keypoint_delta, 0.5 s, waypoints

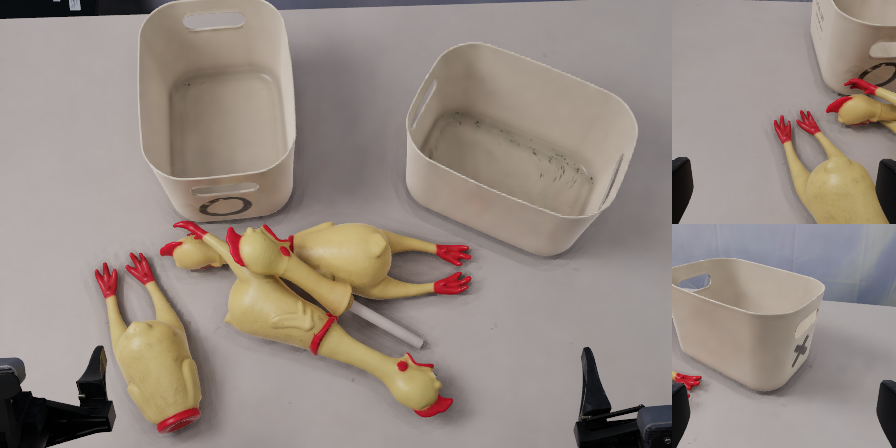R 297 790 212, -7 22 97, 99 -8 9, 100. L -280 784 205, 0 54 84, 100 -3 2, 100. Camera 971, 0 91 41, 100 0 0

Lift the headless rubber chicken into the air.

L539476576496577429506599369
